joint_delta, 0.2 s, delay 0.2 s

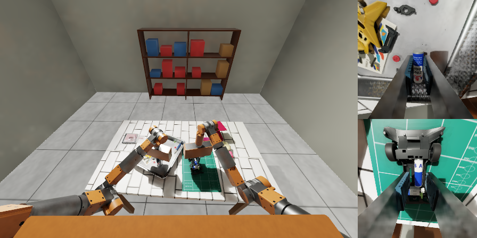R joints 137 -99 -110 -66 9 112 15, 467 -110 43, 0 0 -100, 16 -99 0, 24. L joints -115 -103 133 -84 -9 112 -28, 464 120 37, -1 0 -100, -34 -94 0, 13. Torso joints 163. Base. Camera 58 0 753, 75 0 -66, 0 -100 0

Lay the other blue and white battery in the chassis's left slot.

R503499501495500508501499 L494497498487498518498494 B500500500
